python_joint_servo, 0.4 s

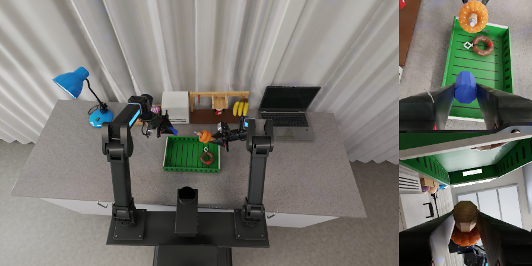R joints -3 137 84 -47 -68 -91, 392 -110 123, -2 93 -37, -98 4 17, 28. L joints -5 129 101 -64 42 -101, 413 97 187, -8 -66 -74, -99 -5 16, 28. Camera -133 -39 1094, 50 0 -86, 0 -100 0
right.servo_j([-0.050, 2.399, 1.473, -0.827, -1.195, -1.594])
right.gripper.move(0.028)
left.servo_j([-0.080, 2.243, 1.760, -1.115, 0.728, -1.754])
left.gripper.move(0.028)

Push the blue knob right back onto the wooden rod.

right.gripper.move(0.000)
left.servo_j([-0.181, 2.303, 1.787, -1.009, 1.015, -1.886])
left.gripper.move(0.000)
